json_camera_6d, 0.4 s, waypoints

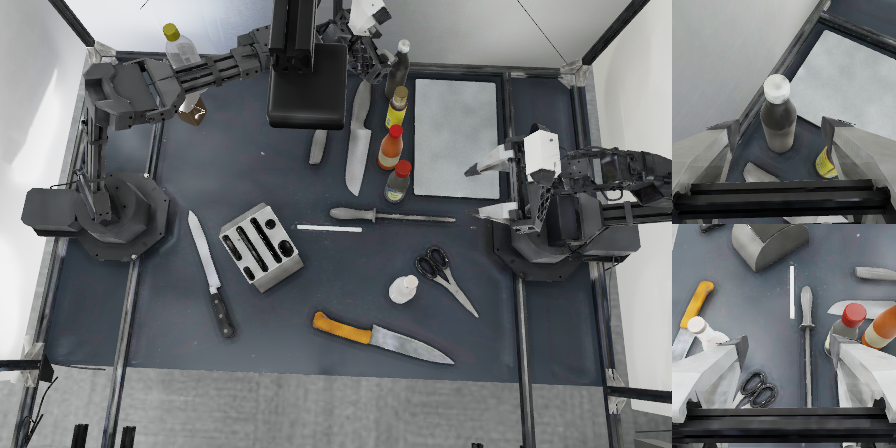R 229 -54 781, -81 12 57, 4 -96 26, 62. L 97 -358 949, 71 -21 67, 47 85 -23, 61. Camera 1037, 0 -26 -96
{"right": {"position": [0.229, -0.054, 0.781], "rotation": [-0.579, -0.239, -0.780, 0.040, -0.963, 0.265], "gripper": 0.062}, "left": {"position": [0.097, -0.358, 0.949], "rotation": [0.525, -0.480, -0.703, 0.469, 0.852, -0.232], "gripper": 0.061}}

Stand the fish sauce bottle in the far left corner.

{"right": {"position": [0.229, -0.054, 0.781], "rotation": [-0.579, -0.239, -0.779, 0.041, -0.963, 0.265], "gripper": 0.062}, "left": {"position": [0.117, -0.368, 0.963], "rotation": [0.523, -0.477, -0.706, 0.467, 0.854, -0.231], "gripper": 0.062}}
